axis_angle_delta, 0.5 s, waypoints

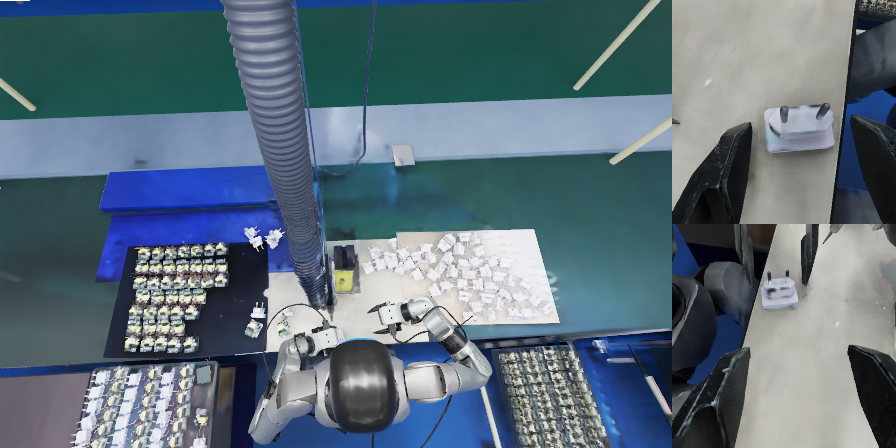R 150 -70 98, -14 79 -60, 99 17 -1, 54. L 116 44 30, 17 -75 -64, -97 -22 1, 53. Camera 67 52 1064, 39 -3 -92, -6 -100 0

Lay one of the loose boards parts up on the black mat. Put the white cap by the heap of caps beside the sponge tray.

right position: 0.0 0.0 0.0; gripper: 5.3
left position: -0.4 5.5 3.9; rotation: -0.13 -0.13 0.98 3.4; gripper: 5.4
